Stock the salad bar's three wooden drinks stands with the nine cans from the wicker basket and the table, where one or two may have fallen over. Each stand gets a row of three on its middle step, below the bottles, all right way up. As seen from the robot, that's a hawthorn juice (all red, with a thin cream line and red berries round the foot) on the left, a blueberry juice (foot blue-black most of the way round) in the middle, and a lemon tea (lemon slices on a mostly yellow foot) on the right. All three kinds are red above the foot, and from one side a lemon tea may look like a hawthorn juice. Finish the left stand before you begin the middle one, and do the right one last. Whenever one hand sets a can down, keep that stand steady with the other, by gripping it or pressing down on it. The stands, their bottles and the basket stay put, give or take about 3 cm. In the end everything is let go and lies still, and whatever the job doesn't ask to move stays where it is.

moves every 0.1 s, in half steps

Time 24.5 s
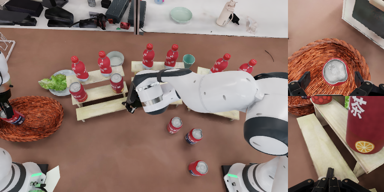C564 R486717343429569514520500598000e588592286 L345703320468590469430499571088e381564251

L490536497
L487542498
L490538497
L492532498
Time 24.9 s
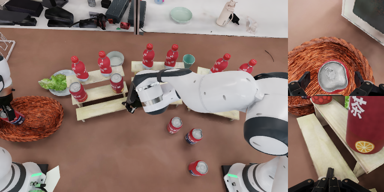C564 R486717343429569514520500598000e588592286 L343710319468590469430500571088e377564258

L495522497
L495518497
L498510499
L500506500
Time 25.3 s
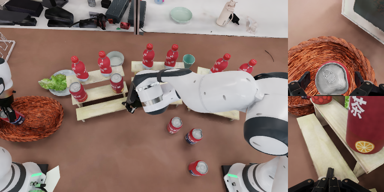C564 R486717343429569514520500598000e588592286 L342713319468590469430499571088e376565260

hold
hold
L502504501501500498460
L500504500501500498460
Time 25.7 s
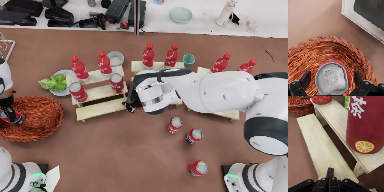C564 R486717343429569514520500598000e588592286 L342714319468590469430499571086e376565261

L500502500500500500460
L500498500500500500460
L502498501500500500460
L502498501500500500460
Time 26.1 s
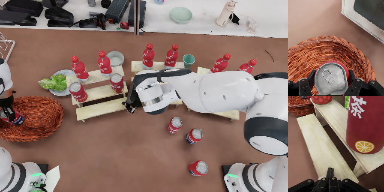C564 R486717343429569514520500598000e588592286 L342714319468590470430499572066e376565260

L502478501500500500460
L502460501
L507426499500504500490
L514408498501506498490
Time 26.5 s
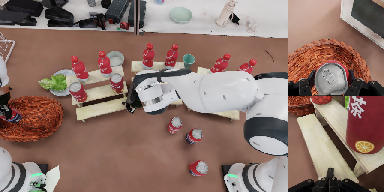C564 R486717343429569514520500598000e588592286 L342707319468590470431499572066e379564254

L543396494504514496490
L563394493507522495490
L593406492512534495490
L604414493512544495490
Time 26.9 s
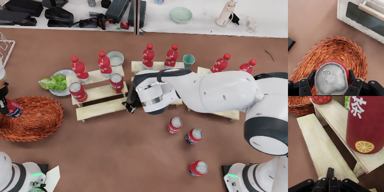C564 R486717343429569514520500598000e588592286 L358683319466593484448496585066e386570222

L614426491513548497490
L613430493512550499490
R500502500 L617436498513554502490
R500504500 L618440500512554504490
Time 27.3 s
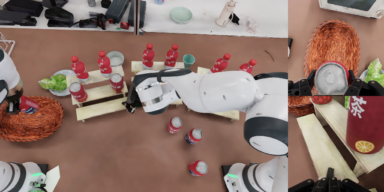C564 R486717343429569514520500598000e588592286 L380671319464593504481489597066e380579202

R500506500 L622442502508554506490e466522470
R500506500 L621444504505556507490e475508492
R500504500 L622450511505558509490
R500506500 L624456515504560511490
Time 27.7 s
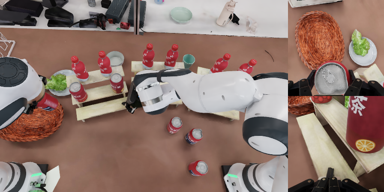C564 R486718343429569514520500598000e588592287 L409658320466590527530484594066e372581200

R500508500 L627466523501560512490
R500510500 L626468529500562513490
R501512498 L624480542496564512490
R503514499 L622490547496564512490
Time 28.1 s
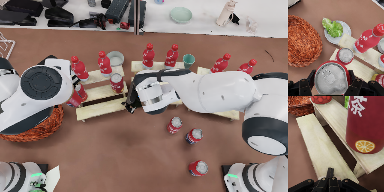C564 R486718343429569514520500598000e588592287 L436653326475588540572489568066e373573212

R504516497 L600512563495558511490
R504518497 L582526569493552510490
R504518497 L554554585494544508490
R504518497 L542570596495540506490
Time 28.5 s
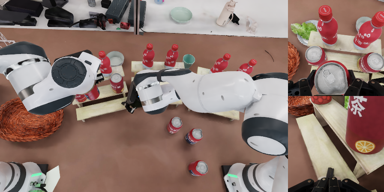C564 R485718343429569515520500598000e588592287 L452662341485589543593498537066e381566232

R504518497 L521586588496526504490
R504518497 L510588574497512501490
R504518497 L502570546
R506518496 L501556525
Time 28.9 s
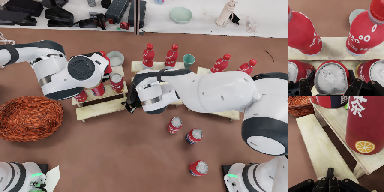C564 R485718343429569515520500598000e588592287 L454680353488590541596500529066e387565252

R506518496 L500534509
R506518496 L499526506
R506518496 L500518504
R506518496 L499514506
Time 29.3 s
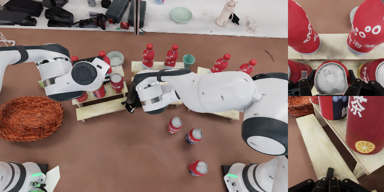C564 R485718343429569515520500598000e588592287 L453686353487590542596500529066e388565257

R506518496 L502506505
R506518496 L500500504
R506518496
R506518496
R506518496
R506518496
